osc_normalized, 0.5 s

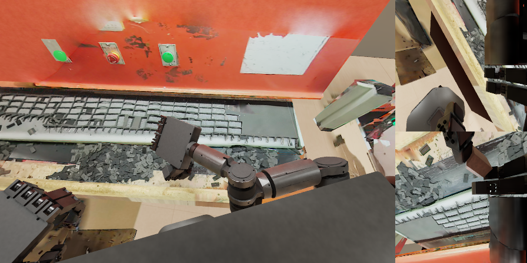R 355 -62 114, 12 -56 -82, -99 -2 -14, 28, tips -107 -49 144, -124 -93 141, -85 -94 138, -51 -80 42, -35 -101 42. L 191 301 173, 12 7 -99, 99 -8 11, 72, tips -107 44 149, -136 119 148, -113 139 150, -47 83 41, -29 104 40. Base. Head -14 54. Camera 34 -17 703, 56 -15 -81, -25 -97 0

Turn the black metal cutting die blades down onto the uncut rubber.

[0.044, -0.186, -0.009, 0.095, -0.009, -0.069, 0.72, 0.000, 0.000, 0.000, 0.000, 0.000, 0.000, 0.000, 0.000, 0.000, 0.000, 0.000, 0.000, 0.000, 0.000, 0.000, 0.000, 0.000, 0.000, 0.000, 0.000, 0.000, 0.17, 0.000, 0.000, 0.000, 0.000, 0.000, 0.000, 0.000, 0.000, 0.000, 0.000, 0.000, 0.000, 0.000, 0.000, 0.000, 0.000, 0.000, 0.000, 0.000, 0.000]
